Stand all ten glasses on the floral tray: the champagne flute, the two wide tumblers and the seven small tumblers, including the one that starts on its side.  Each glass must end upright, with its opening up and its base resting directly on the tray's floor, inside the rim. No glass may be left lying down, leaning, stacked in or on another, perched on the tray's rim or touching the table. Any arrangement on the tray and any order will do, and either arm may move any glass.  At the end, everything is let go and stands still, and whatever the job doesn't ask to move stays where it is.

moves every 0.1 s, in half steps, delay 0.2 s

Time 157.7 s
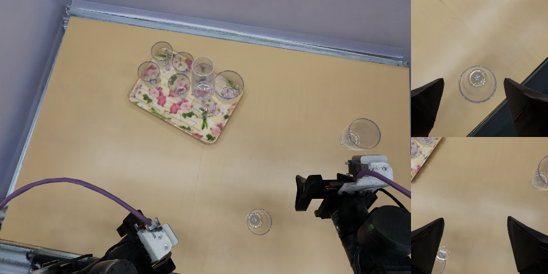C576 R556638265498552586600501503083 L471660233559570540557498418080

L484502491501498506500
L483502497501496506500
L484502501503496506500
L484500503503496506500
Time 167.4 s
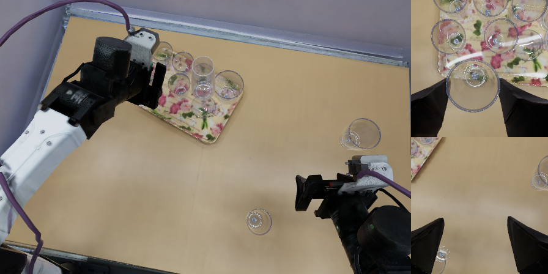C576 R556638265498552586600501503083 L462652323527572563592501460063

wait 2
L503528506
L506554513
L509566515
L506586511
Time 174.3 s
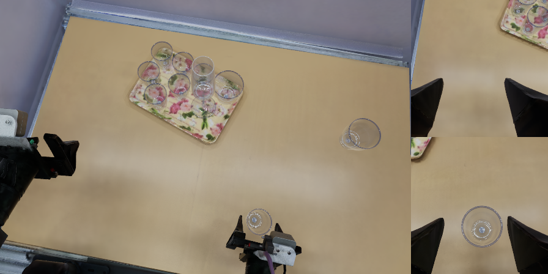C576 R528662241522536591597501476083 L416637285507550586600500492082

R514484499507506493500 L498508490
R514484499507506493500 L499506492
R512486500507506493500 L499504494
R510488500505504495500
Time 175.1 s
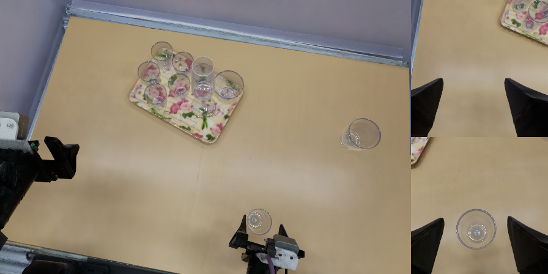C576 R530660241526532591596499473083 L416638284507551586600500492082

hold
R498518502
R497534505
R497550507
R501562504
R503558504
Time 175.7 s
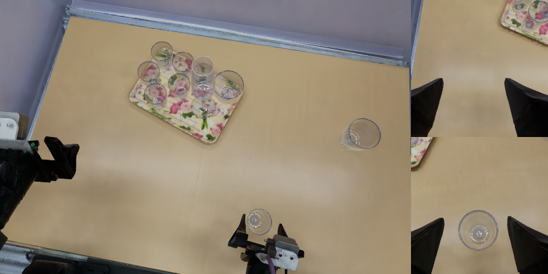C576 R530661242526531591596501473083 L416638284507551586600500492082

R501544504
R499536504
R500534502
R502536502
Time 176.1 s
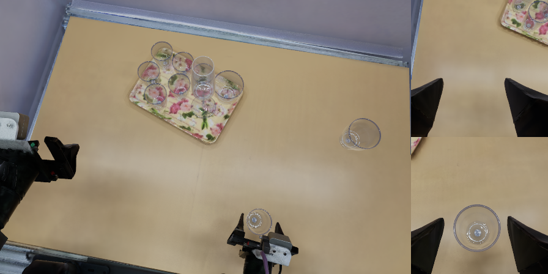C576 R530667242526531591596499473083 L416638284507551586600500492082

R506538499
R506536499
R506532499
R506526499
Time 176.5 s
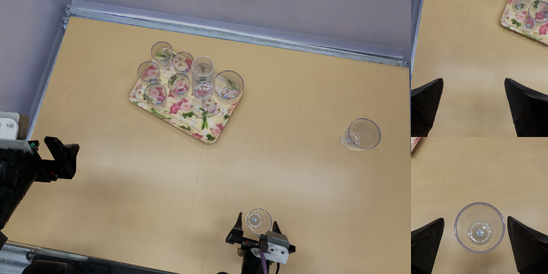C576 R529670242526530592596500473083 L416638284507551586600500492082

R508522499
R508520499
R509520496
R508520497495500497500
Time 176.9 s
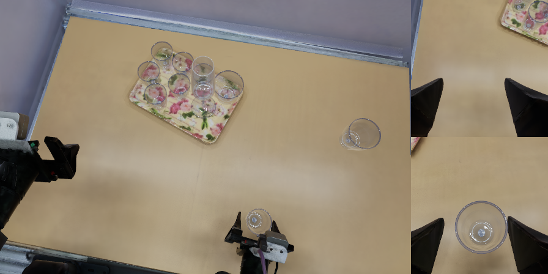C576 R529672243526530592596501473083 L416638284507551586600500492082

R502512498
R498508498
R498504498
hold
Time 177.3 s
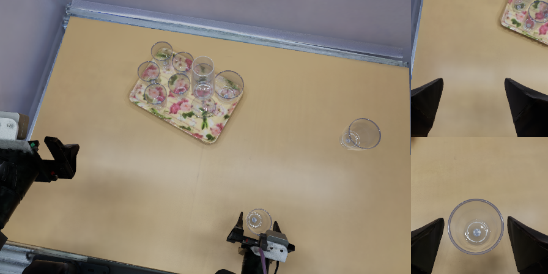C576 R530674242527531591596499472083 L416638284507551586600500492082

hold
hold
hold
hold
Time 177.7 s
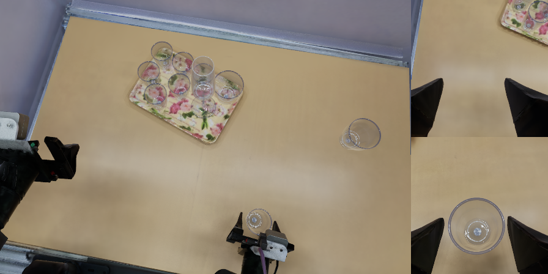C576 R530674242526531591596499473083 L416638284507551586600500492082

R500500500500500500462
R500500500500500500462
R500500500500500500472
R500500500500500500484
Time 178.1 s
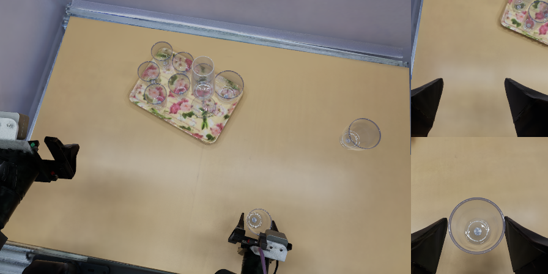C576 R530674242526532591596499473068 L416638284507551586600500492082

R500500500500500500484
R500500500500500500484
R500472500
R500444500
R500402498
R492364501500498502490
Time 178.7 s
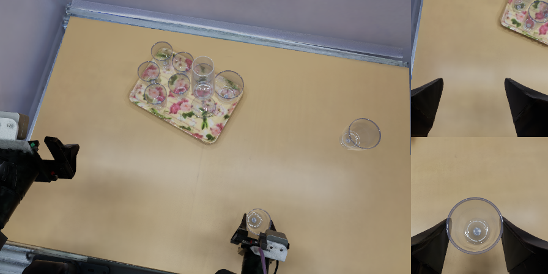C576 R530674242526532591596498473062 L416638284507551586600500492082

R477382520500496500490
R470416534497494492490
R462454550494492487490
R469472540494492487490
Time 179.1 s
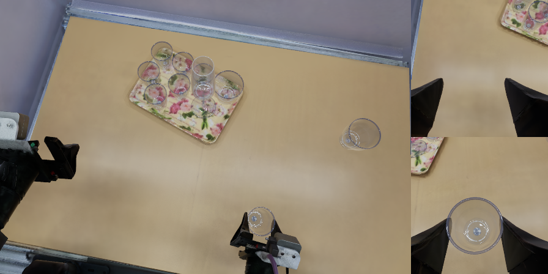C576 R528657243524530592596506473062 L416638284507551586600500492082

R452464551499490496490
R440456562505490503490
R429452578505490505490
R439458566505490505490
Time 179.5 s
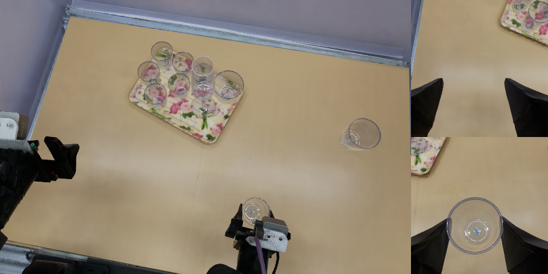C576 R525655248525533591597497475062 L416638284507551586600500492082

R437456566507490507490
R436456571507488507490
R426456583507490507490
R439460568507490507490
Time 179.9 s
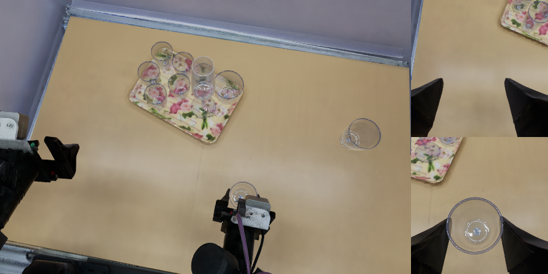C576 R518653257522534591597495478062 L416638284507551586600500492082

R437458568508490509490
R438458570508490509490
R428454584510490508490
R438460570509490506490
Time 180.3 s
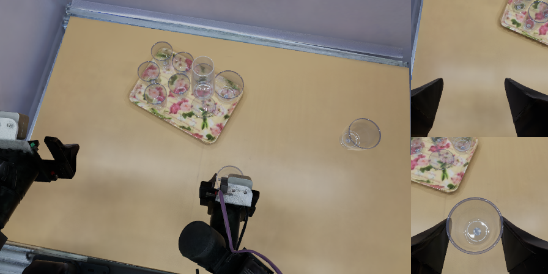C576 R510651267519535592598495482062 L416638284507551586600500492082

R439462568509490506490
R438460570507490507490
R430454584510490508490
R442458570509492506490
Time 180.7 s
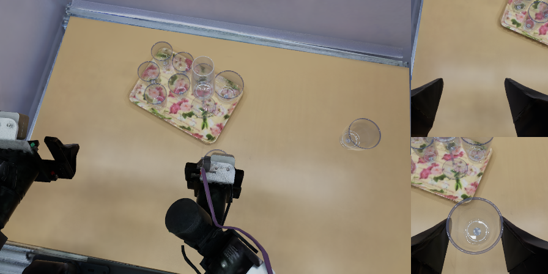C576 R502651276516535592599495485062 L416638284507551586600500492082

R443462567507490507490
R442462570507490505490
R432458584507490507490
R447466567507490505490
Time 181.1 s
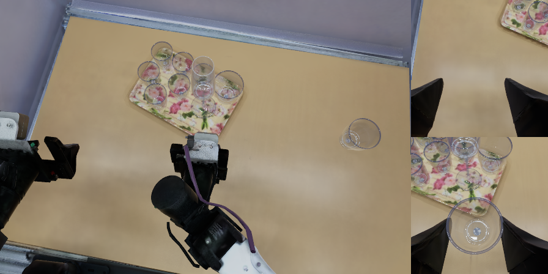C576 R496650285514535593599496487062 L416638284507551586600500492082

R449474564504490501490
R449476564504490501490
R441468576505490503490
R451472564504490501490
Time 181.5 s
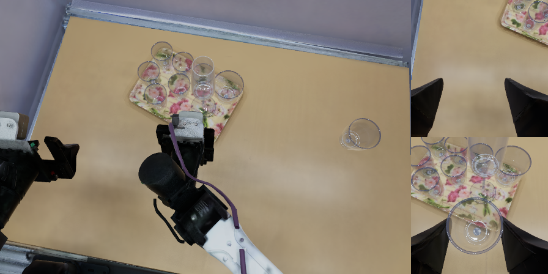C576 R487648296510534593599498490062 L416638284507551586600500492082

R469488550504492499490
R481496542504494499490
R485500539504494501490
R485496539505494503490
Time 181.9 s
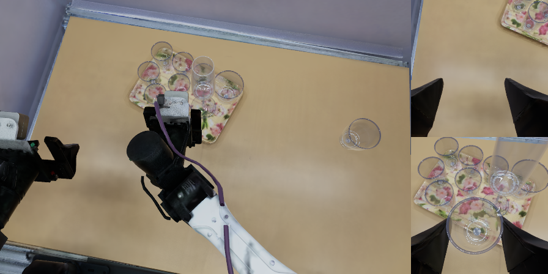C576 R481648305507534594600498493062 L416638284507551586600500492082

R484486535507494505490
R482474534509496506490
R479470532512496508490
R479470532512496508490
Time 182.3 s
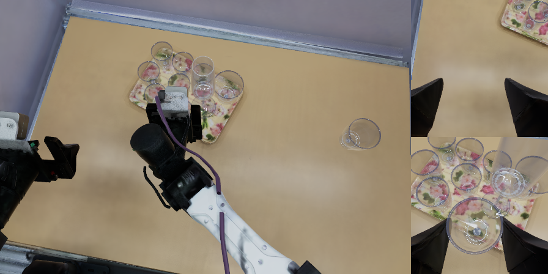C576 R481654308507537593600495494062 L416638284507551586600500492082

R481474532512496508490
R483472531512496508490
R483468528512496508490
R482460524514496508490
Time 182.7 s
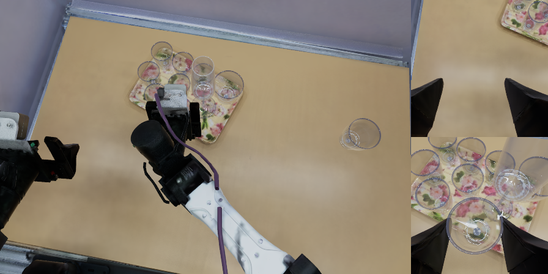C576 R481656310507537592600495494062 L416638284507551586600500492082

R482456522514498508490
R484456521514498508490
R483458519514498508490
R487464517511498506490
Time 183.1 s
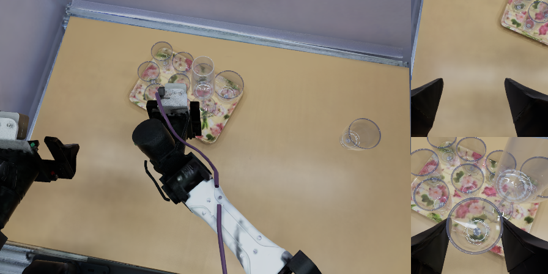C576 R481656311507537593600495495062 L416638284507551586600500492082

R492476510507498505490
R495488505
hold
hold
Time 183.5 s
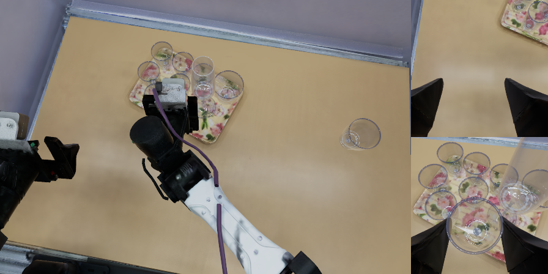C576 R479652313505533594600499495062 L416638284507551586600500492082

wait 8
R504532509
R505558517
R504568522
R503574518
R502564510
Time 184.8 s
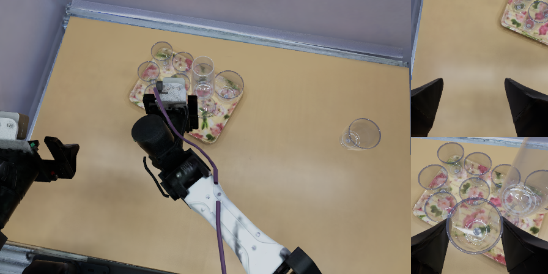C576 R479655315505533594600499495062 L416638284507551586600500492082

R499552504
R500548500
R502540500
R504538497
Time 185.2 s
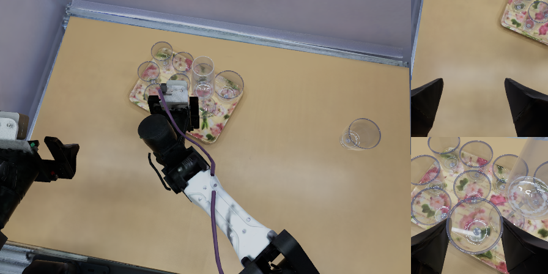C576 R479663317505533594600499495062 L416638284507551586600500492082

R506534497
R505534495
R505538493
R505540493
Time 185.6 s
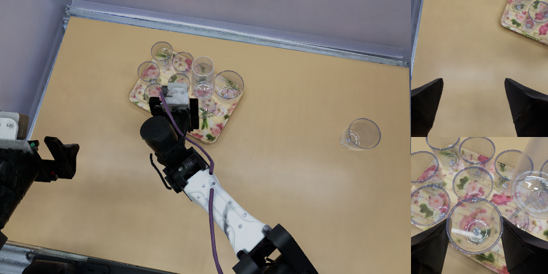C576 R479666318504532595600500495062 L416638284507551586600500492082

R505542493
R505534493
R506526491
R506520491
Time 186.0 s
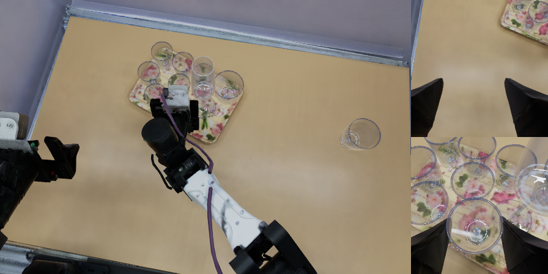C576 R479669318504532595600500495062 L416638284507551586600500492082

R506518491
R507516493
R506516491
R505514493
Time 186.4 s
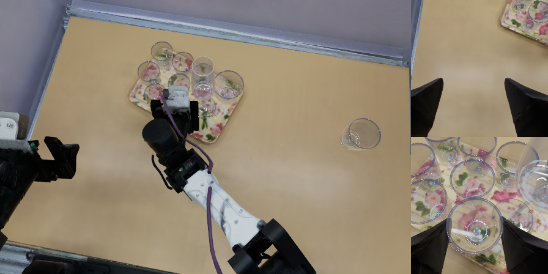C576 R479671318504532595600500495062 L416638284507551586600500492082

R503506495
hold
hold
hold
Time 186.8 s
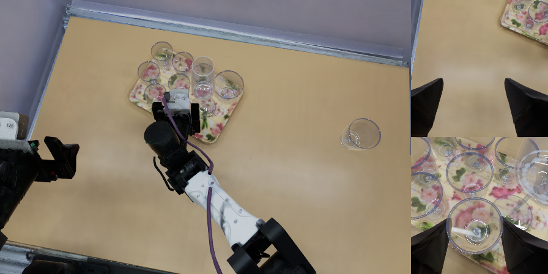C576 R479673317504533594600499496062 L416638284507551586600500492082

hold
R500498500500500500514
R500498500500500500514
R500498500500500500513
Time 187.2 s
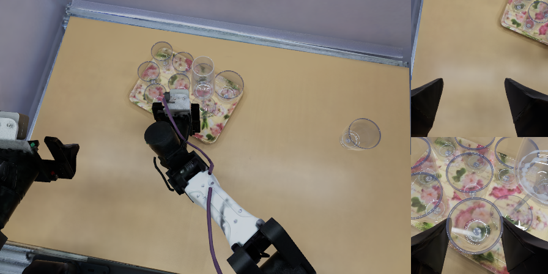C576 R479673317504532595600499496062 L416638284507551586600500492082

hold
hold
hold
hold
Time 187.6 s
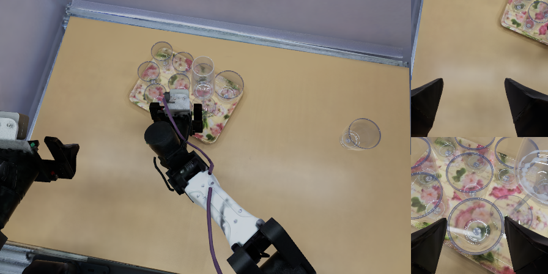C576 R479673317504532595600499496075 L416638284507551586600500492082

R499478496
R501458494
R505430481
R508400468
R525396449504504501500
R543410435505504503500
R555442425504506501500
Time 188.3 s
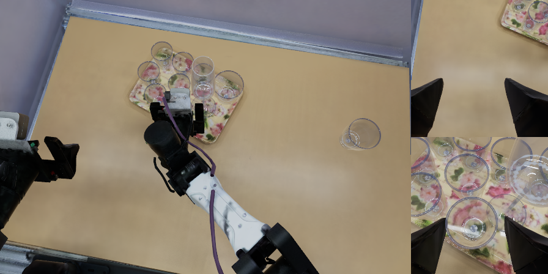C576 R481668315505534594600498496075 L416638284507551586600500492082

R540468442502506500500
R537472448505508503500
R539470446507508505500
R553470431509508504500
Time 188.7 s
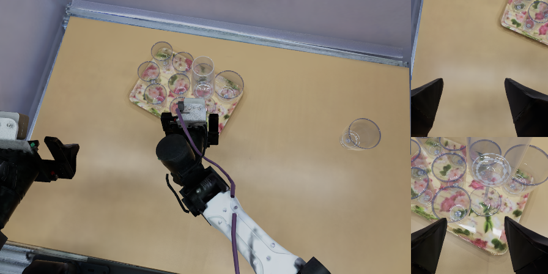C576 R490661306506534594600497495075 L416638284507551586600500492082

R539458448511508506500
R536452453514508510500
R538456452514508510500
R553472435509508506500
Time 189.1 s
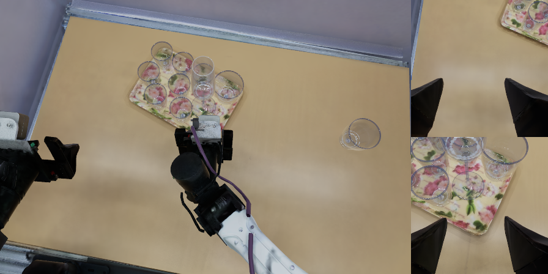C576 R498661297508535593600495493075 L416638284507551586600500492082

R542472450509508506500
R541466456512508508500
R547468457512510508500
R563478444509510506500
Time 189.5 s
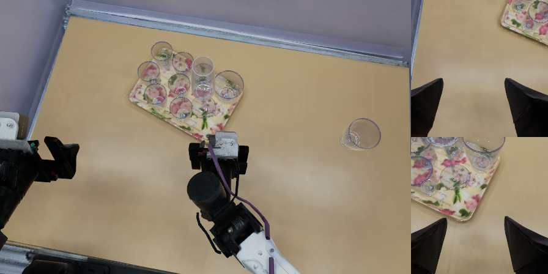C576 R506659288509533594600495492075 L416638284507551586600500492082

R551478458509510506500
R552474464509510506500
R561476468509510506500
R580486459507510503500
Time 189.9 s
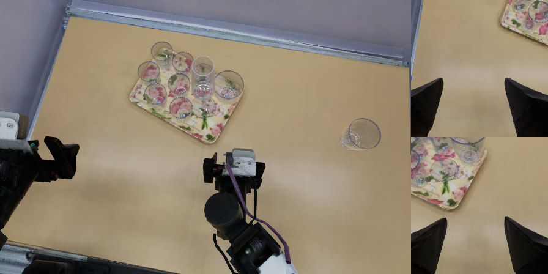C576 R513658280510532594600496491075 L416638284507551586600500492082

R566484470507510503500
R561482477507506503500
R562486481505504503500
R581496475
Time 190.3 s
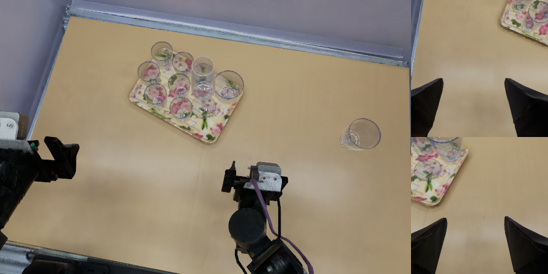C576 R524656274514529595599498486075 L416638284507551586600500492082

R562492481
R559492487502500500500
R559500489
R577508488497498496500
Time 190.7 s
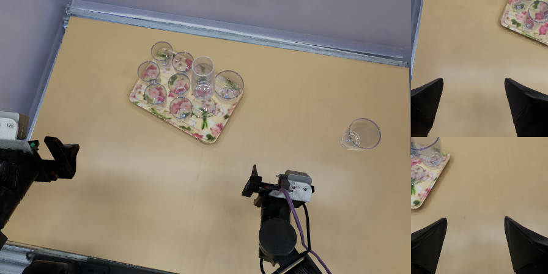C576 R536654271517527595598500482075 L416638284507551586600500492082

R559504491
R552498497500496500500
R553502502500494498500
R574506505
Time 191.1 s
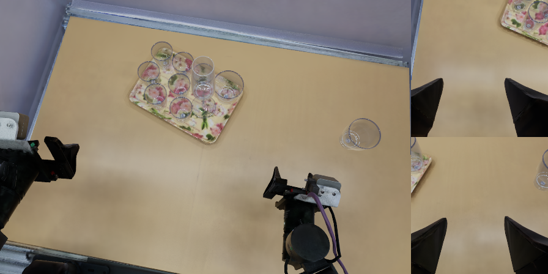C576 R548653269520526594598500479075 L416638284507551586600500492082

R556502504
R549494511502492500500
R548492516502490502500
R565492521504494501500
